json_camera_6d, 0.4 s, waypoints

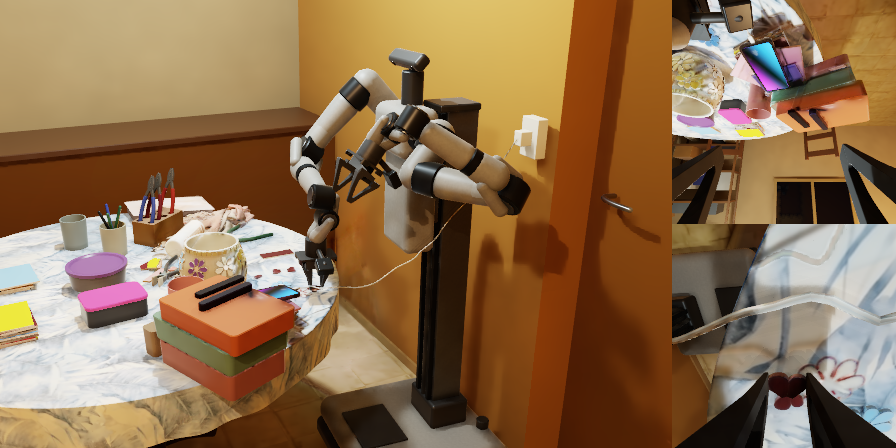R -54 164 1849, -1 94 33, -96 9 -26, 27. L 19 -75 1615, -56 82 9, 36 33 -87, 89. Camera 816, 0 -94 -34
{"right": {"position": [-0.054, 0.164, 1.849], "rotation": [0.274, 0.322, -0.906, -0.962, 0.086, -0.260], "gripper": 0.027}, "left": {"position": [0.019, -0.075, 1.615], "rotation": [0.749, 0.456, 0.480, 0.355, 0.334, -0.873], "gripper": 0.089}}

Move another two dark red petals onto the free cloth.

{"right": {"position": [-0.112, 0.135, 1.927], "rotation": [0.327, 0.323, -0.888, -0.945, 0.099, -0.312], "gripper": 0.023}, "left": {"position": [0.019, -0.075, 1.615], "rotation": [0.749, 0.456, 0.480, 0.356, 0.335, -0.873], "gripper": 0.089}}
